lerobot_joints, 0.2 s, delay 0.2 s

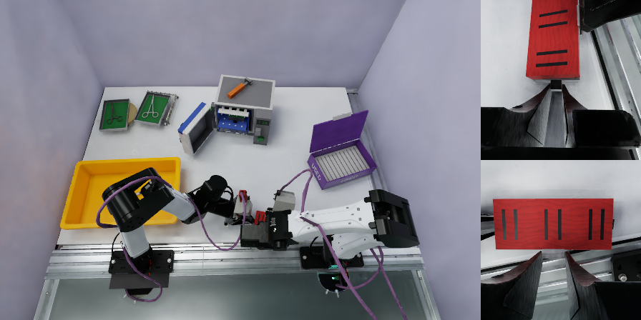R joints 85 78 45 -63 33 100, 76 -123 58, 53 -13 -84, -22 -97 1, 28. L joints -53 103 28 44 44 24, 125 -48 22, -20 -91 -37, -98 22 0, 14. Camera -168 7 956, 49 -2 -87, -3 -100 1
{"right_j1.pos": 85.1, "right_j2.pos": 78.1, "right_j3.pos": 45.1, "right_j4.pos": -62.6, "right_j5.pos": 32.8, "right_j6.pos": 100.3, "right_grip.pos": 34, "left_j1.pos": -53.4, "left_j2.pos": 102.8, "left_j3.pos": 27.8, "left_j4.pos": 43.8, "left_j5.pos": 44.1, "left_j6.pos": 23.6, "left_grip.pos": 17}

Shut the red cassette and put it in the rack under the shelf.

{"right_j1.pos": 85.2, "right_j2.pos": 78.5, "right_j3.pos": 44.1, "right_j4.pos": -61.7, "right_j5.pos": 34.5, "right_j6.pos": 101.3, "right_grip.pos": 31, "left_j1.pos": -53.0, "left_j2.pos": 102.8, "left_j3.pos": 28.0, "left_j4.pos": 43.6, "left_j5.pos": 44.0, "left_j6.pos": 24.0, "left_grip.pos": 0}
